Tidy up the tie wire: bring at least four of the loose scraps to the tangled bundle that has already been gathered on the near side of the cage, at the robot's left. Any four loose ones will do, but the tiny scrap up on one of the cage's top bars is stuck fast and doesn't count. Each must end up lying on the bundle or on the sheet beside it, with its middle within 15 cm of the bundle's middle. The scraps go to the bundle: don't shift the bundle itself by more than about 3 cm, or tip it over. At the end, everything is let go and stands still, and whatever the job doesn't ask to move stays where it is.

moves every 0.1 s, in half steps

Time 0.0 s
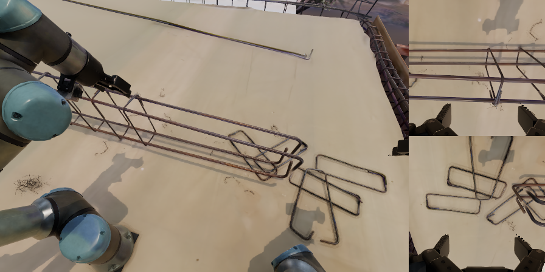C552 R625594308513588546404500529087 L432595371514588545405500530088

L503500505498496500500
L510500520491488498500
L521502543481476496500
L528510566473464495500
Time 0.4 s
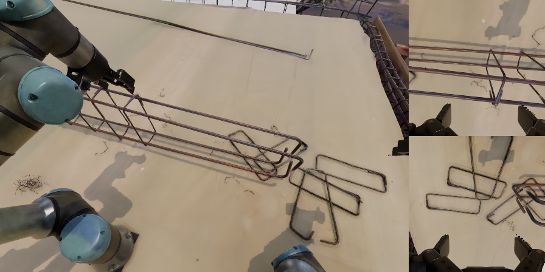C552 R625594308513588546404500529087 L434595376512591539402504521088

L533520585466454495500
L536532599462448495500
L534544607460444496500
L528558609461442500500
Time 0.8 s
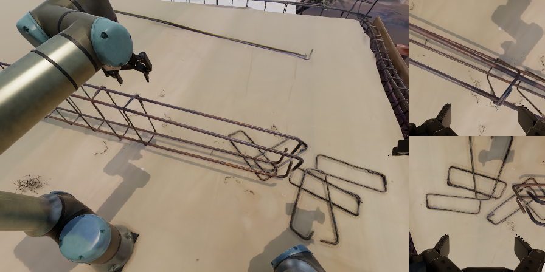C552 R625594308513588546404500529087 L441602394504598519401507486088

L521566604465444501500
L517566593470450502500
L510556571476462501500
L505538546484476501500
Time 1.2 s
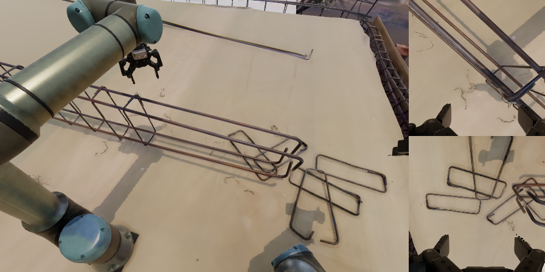C552 R625594308513588546404500529087 L443613409500600502409501458088

L502518518494490501500
L499504504
L498500500
hold
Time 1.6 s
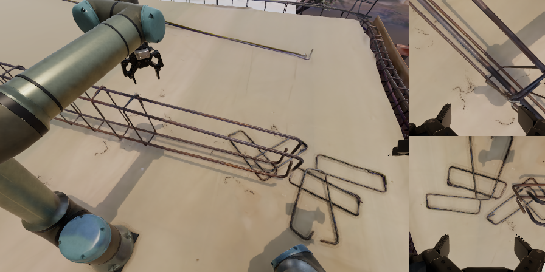C552 R625594308513588546404500529087 L444614411500600500411500455088

hold
L505516513498494500500
L515562544494482501500
L525628585489466504500
L530692610485454507500
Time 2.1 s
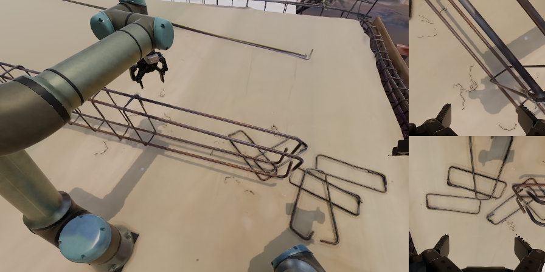C552 R625594308513588546404500529087 L447629420498600496418496443088

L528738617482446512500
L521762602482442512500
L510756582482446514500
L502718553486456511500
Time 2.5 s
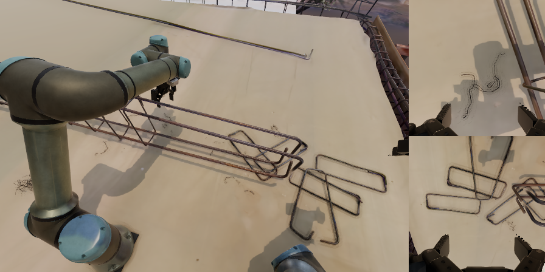C552 R625594308513588546404500529087 L450674438494598483442483420088

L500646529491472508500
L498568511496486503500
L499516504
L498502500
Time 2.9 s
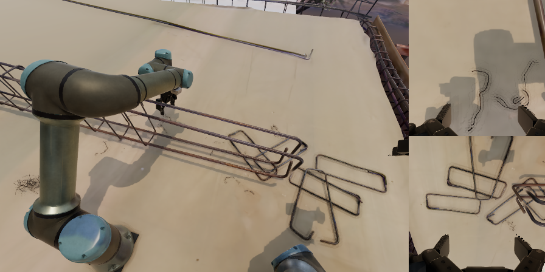C552 R625594308513588546404500529087 L450687441494598480450480416088

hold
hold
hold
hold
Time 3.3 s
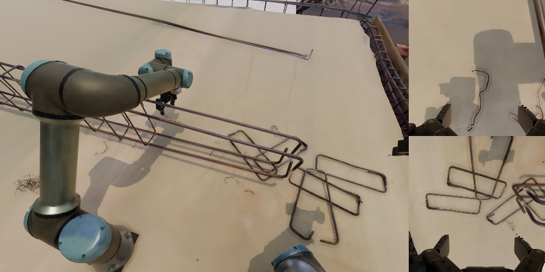C552 R625594308513588546404500529087 L450687441494598480450480416088

hold
hold
L502510498500498502460
L501516496500496502460
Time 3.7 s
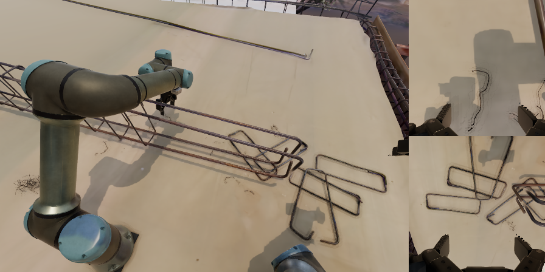C552 R625594308513588546404500529087 L450688441494598480451480415079

L503522495500494502460
L503522495500494502460
L503520495500492502467
L503516495500492502473
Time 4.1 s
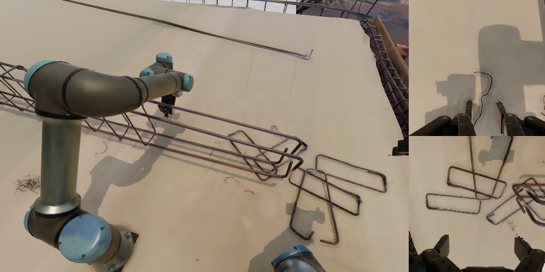C552 R625594308513588546404500529087 L450691440493598480456479413027

L502518498500496500488
L502522498
L502518498
L500510498
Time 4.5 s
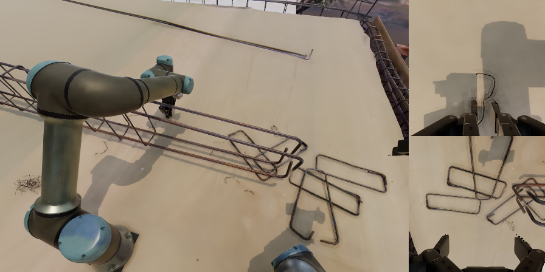C552 R625594308513588546404500529087 L450694440494598480456480412021

L500506500
L500506498
L500506498
L500504498500500500480
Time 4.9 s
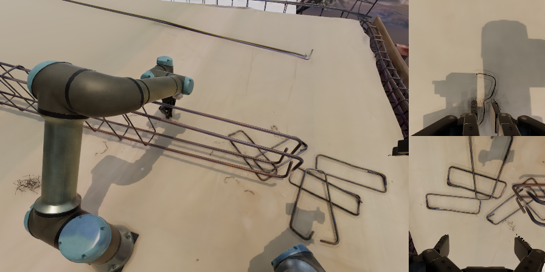C552 R625594308513588546404500529087 L450695440494598480456479412021

L500502500500500500480
L500502500500500500480
hold
hold
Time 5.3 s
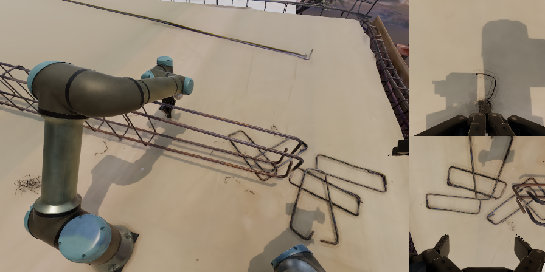C552 R625594308513588546404500529087 L450695440494598480456480412002

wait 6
L500488498
L500476498
L500466500
L503460504
L503460504
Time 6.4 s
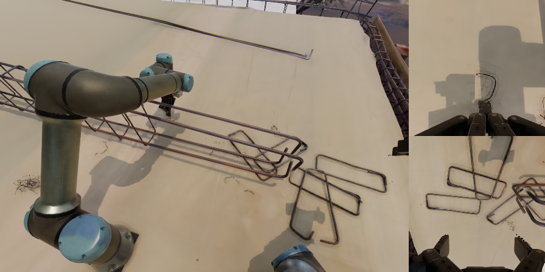C552 R625594308513588546404500529087 L450691439493598480456479412002

L500462502
L500474502
L500486502
L500492502
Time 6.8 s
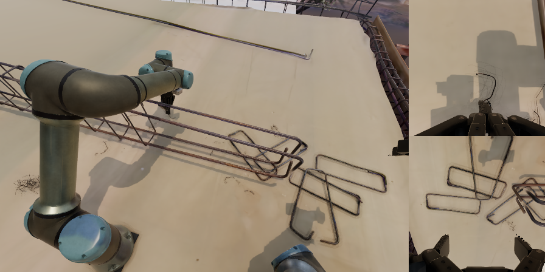C552 R625594308513588546404500529087 L450687439494598480456479412002

L500494502
L500494502
hold
hold
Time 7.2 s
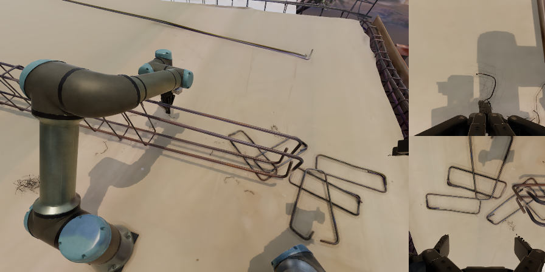C552 R625594308513588546404500529087 L450687440494598480456479412002

hold
hold
L488484502502500500499
L455436509507498494499
L405368515516496489499
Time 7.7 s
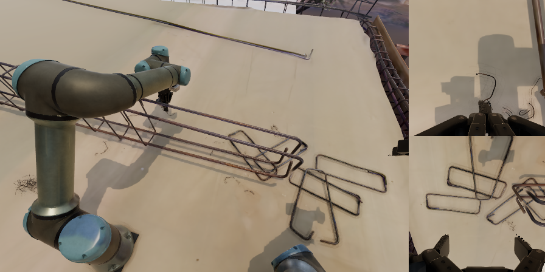C552 R625594308513588546404500529087 L445679441496598483457483412002

L353304509525492483499
L314256489533492483499
L371334485522494489499
L360322461525496491499
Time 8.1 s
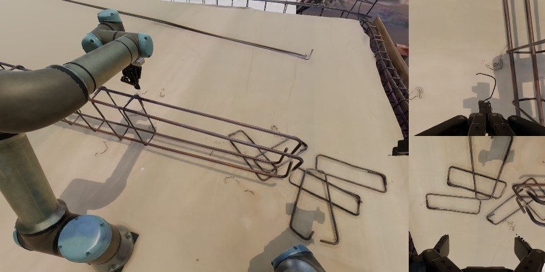C552 R625594308513588546404500529087 L418643440505600500460502408002

L335294429531494492499
L354314434529494494499
L366326411530494498499
L362320383533494500499
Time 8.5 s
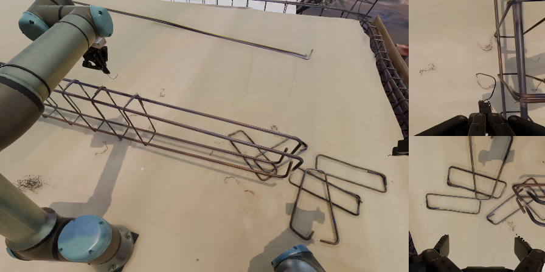C552 R625594308513588546404500529087 L391609426508598520463521409002

L379342394529496500499
L407370392523496503499
L418382386522496506499
L409360361528494507499
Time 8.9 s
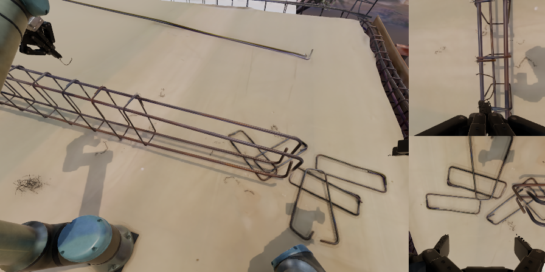C552 R625594308513588546404500529087 L371581404505593537465536414002

L451418410517496505499
L480468461506498501499
L496496491
L500504502
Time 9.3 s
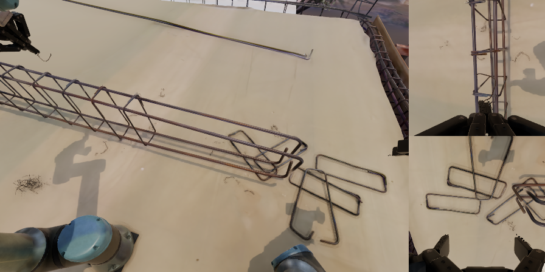C552 R625594308513588546404500529087 L367573395503591542466541415002

hold
hold
L487530507496500503499
L453604518485500507499
L404706519470500512499
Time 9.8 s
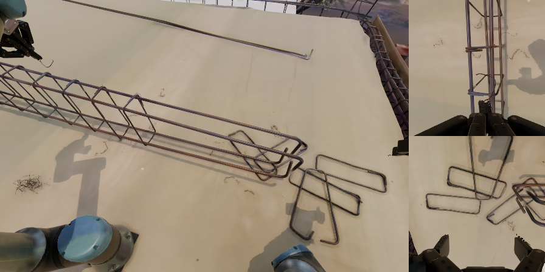C552 R625594308513588546404500529087 L362584397501593537465535413002

L365798499456502515499
L403714487469502510499
L402740450465504509499
L397780406456504507499
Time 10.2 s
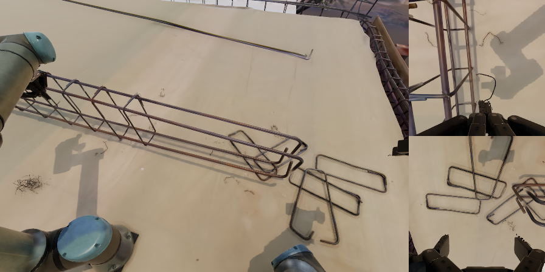C552 R625594308513588546404500529087 L342630393494599515462511408002

L411746412460504506499
L432718387464506503499
L446710364463508499499
L457684376467504498499
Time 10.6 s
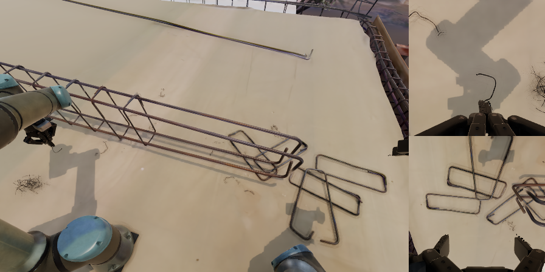C552 R625594308513588546404500529087 L328674370493599489458487410002

L478624400477504498499
L490578429485504499499
L492566440487504498499
L497516486
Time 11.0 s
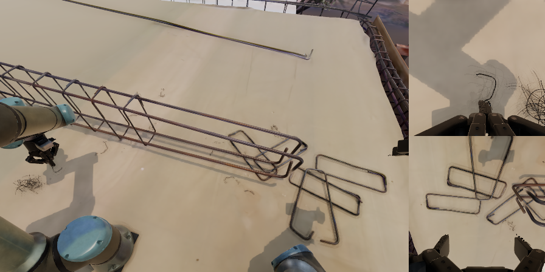C552 R625594308513588546404500529087 L326688358493598481456480412002

hold
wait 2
L500510498
L500518498
L500524500
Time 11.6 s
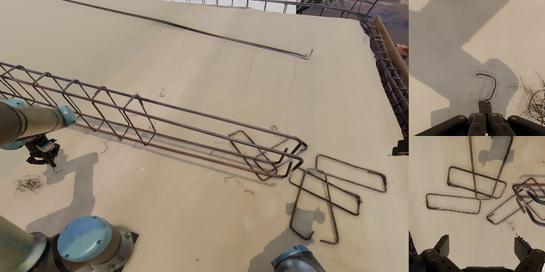C552 R625594308513588546404500529087 L326690358493598480456479412002

L500522500
L500516500
L500512498
L500510500
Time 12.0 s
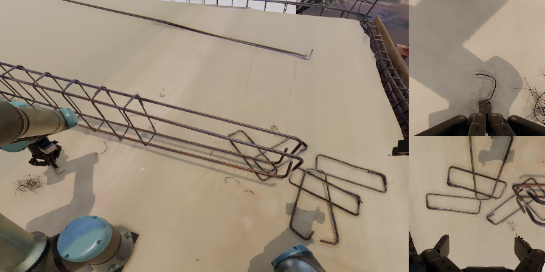C552 R625594308513588546404500529087 L326693358493598480456479412002

L500508500500500500531
L500504500500500500531
L502502498500500500531
L502500500500500500518
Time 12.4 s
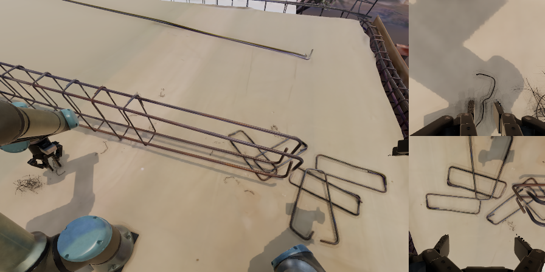C552 R625594308513588546404500529087 L326694358493598480456479412031

L500488500
L500474502
L498464502
L498464500
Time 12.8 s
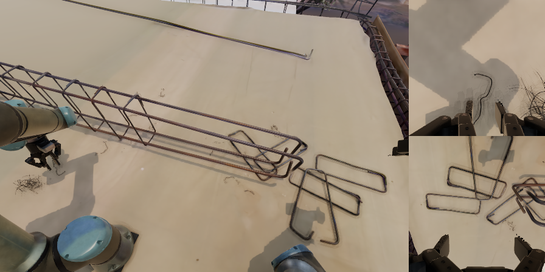C552 R625594308513588546404500529087 L326690358493598480456479412033

L498474502
L500486500
L500494500
hold
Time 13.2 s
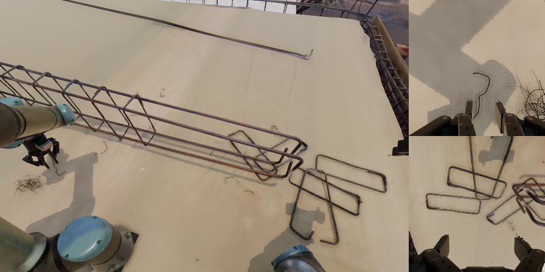C552 R625594308513588546404500529087 L326687358493598480456479412033

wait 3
L506502507502502500500
L524506528510508498500
L554512554522516496500
L583514577531526494500
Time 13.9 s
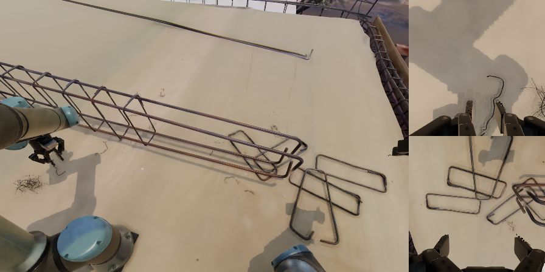C552 R625594308513588546404500529087 L332689364494599489451488414033

L606512589539534492500
L623506592543540491500
L636496587545542489500
L639488574545544489500
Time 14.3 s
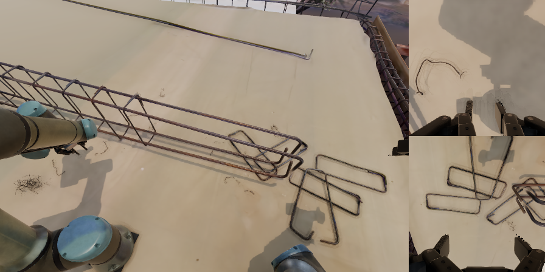C552 R625594308513588546404500529087 L355689381501599517431513429033

L636480558543542491500
L620476541537538492500
L597476527527530494500
L560484514518520496500
